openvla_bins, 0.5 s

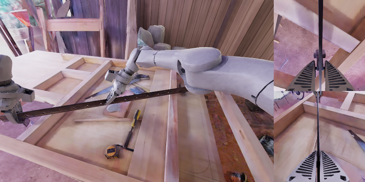R -187 71 689, -58 72 37, -23 -59 78, 8. L -651 154 604, -30 79 53, 25 60 -76, 30. Base. Camera 601, 0 -78 -63

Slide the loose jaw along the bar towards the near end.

126 133 134 132 129 125 0 127 139 137 129 129 125 55 128 128 128
